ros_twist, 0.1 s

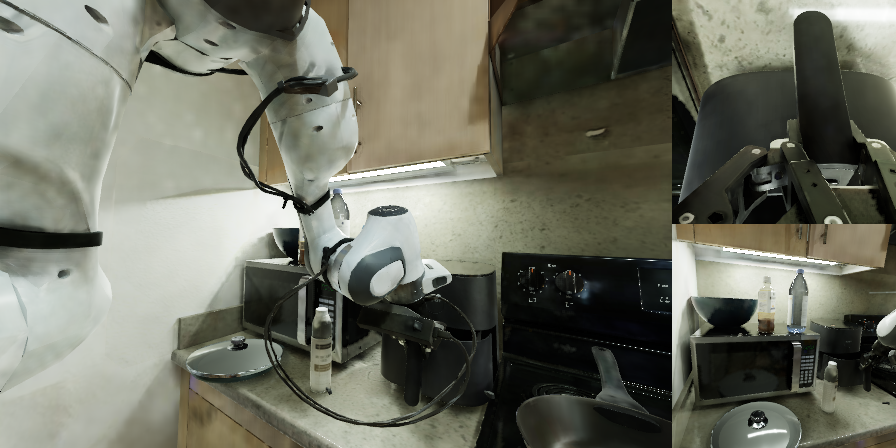R 588 -199 131, 51 -7 -86, 16 99 2, 35. Camera -40 -298 377, 90 43 5, 43 -90 2

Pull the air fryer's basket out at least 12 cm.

twist: {linear: {x: -0.045, y: 0.007, z: 0.000}, angular: {x: 0.00, y: 0.00, z: 0.00}}
gripper: {position: 0.000}
